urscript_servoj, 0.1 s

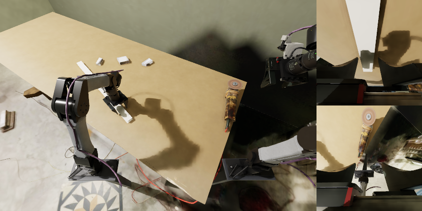R joints -12 85 109 -86 -5 -11, 276 -431 314, 47 -1 -88, 0 -100 1, 87. L joints -9 116 79 -52 -3 -51, 344 305 22, 3 5 -100, 67 -75 -1, 68. Camera -123 59 738, 57 1 -82, 0 -100 -1
servoj([-0.2047, 1.4902, 1.9099, -1.5071, -0.0803, -0.1843]) # right
rq_move(0) # right
servoj([-0.1600, 2.0226, 1.3862, -0.9073, -0.0521, -0.8917]) # left
rq_move(56) # left

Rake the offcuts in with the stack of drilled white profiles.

servoj([-0.1582, 2.0169, 1.3674, -0.8962, -0.0519, -0.8898]) # left
rq_move(147) # left
